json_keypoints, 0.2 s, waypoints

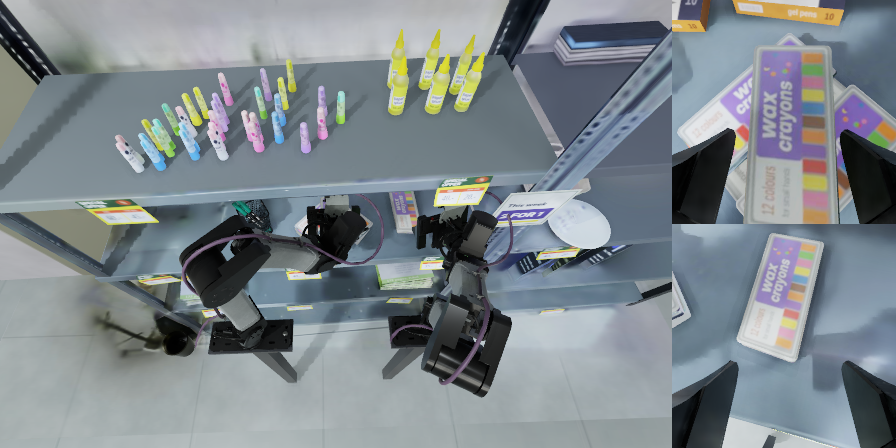R 273 -257 92, 88 26 -39, 28 -96 -1, 86. L 300 14 84, 92 2 -38, 1 -100 -3, 86. Camera -199 15 880, 52 -1 -85, -3 -100 -1
{"right": {"points": [166.4, -288.5, 138.2, 257.6, -206.3, 92.0, 287.4, -308.3, 91.4]}, "left": {"points": [189.5, 11.9, 130.4, 300.9, -38.5, 82.8, 299.7, 67.2, 85.7]}}

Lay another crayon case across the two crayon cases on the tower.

{"right": {"points": [175.2, -264.2, 143.3, 271.1, -185.5, 100.1, 296.8, -289.4, 100.3]}, "left": {"points": [178.3, 29.0, 148.9, 292.5, -17.5, 103.5, 286.3, 89.3, 104.5]}}
